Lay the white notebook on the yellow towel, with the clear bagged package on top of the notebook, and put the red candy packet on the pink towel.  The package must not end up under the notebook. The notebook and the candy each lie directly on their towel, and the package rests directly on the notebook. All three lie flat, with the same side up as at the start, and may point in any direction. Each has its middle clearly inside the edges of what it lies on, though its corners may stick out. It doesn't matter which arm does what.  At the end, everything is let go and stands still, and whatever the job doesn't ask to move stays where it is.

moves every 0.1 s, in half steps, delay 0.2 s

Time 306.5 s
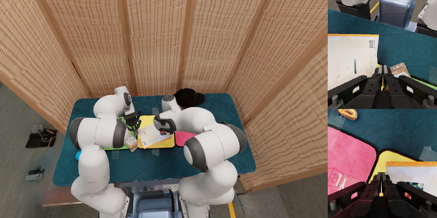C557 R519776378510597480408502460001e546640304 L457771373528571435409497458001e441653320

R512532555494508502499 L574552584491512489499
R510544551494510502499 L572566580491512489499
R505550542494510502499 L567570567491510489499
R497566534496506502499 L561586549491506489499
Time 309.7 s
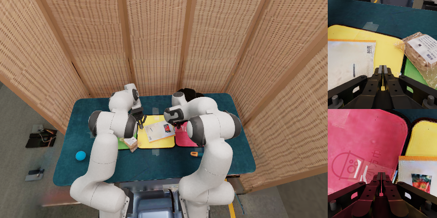C557 R533794395508597478405501467001e552652326 L462790391526567430406500465001e443675339

R505492492 L496496494
R505498492 L498496498
R502502494
R502504498
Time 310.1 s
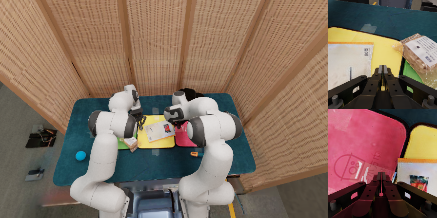C557 R533792394508597477406500467001e552651324 L461790389526566430406500466001e443675339

hold
R500502504
R498502504
R498502504
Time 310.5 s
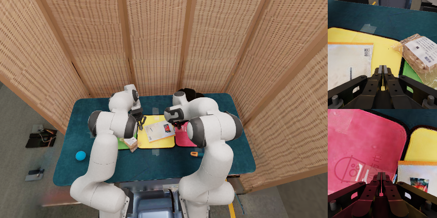C557 R534792394508597477406500467001e552650324 L461789389525566430406500466001e444674339

R498502504
R498502504
R498502504
R498502504
R498502504
R498502504
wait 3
R506478504498500500540 L496486500
R512454507498500500540 L492470499
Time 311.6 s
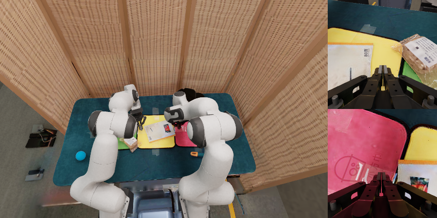C557 R533792394508597477406500467003e552650323 L461789389525566430406500466001e444674339

R483428511506500502540 L480446497
R455408511514502505540 L472426496
R425420504516502505540 L464420495
R408440495518502505537 L460424493
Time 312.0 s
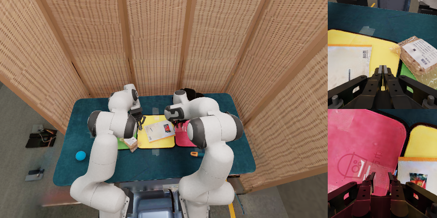C557 R532786397506598480405499468032e551649321 L459785388524566429406499467001e443673338

R409466487518504503528 L459438491
R417494486516506503519 L459452487
R433510487514506503510 L463464487
R447516490512506501500 L469472488
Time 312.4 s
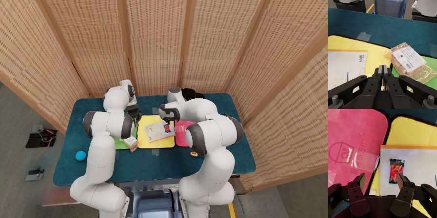C557 R518779398502599490405499468067e549645316 L453776389524566429406499467001e441668335

R458516493510506501500 L475476488
R468514496508506501500 L481480491
R480518497506504498500 L485482491
R490522497506504498500 L487484491
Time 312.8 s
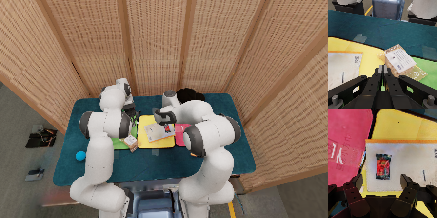C557 R510781397500600495405499469068e547645315 L449773388525566429406499466001e439666334

R496526498 L487484491
R498530498 L486484493
R498530498504502498500 L486484493
R498530500 L486484493
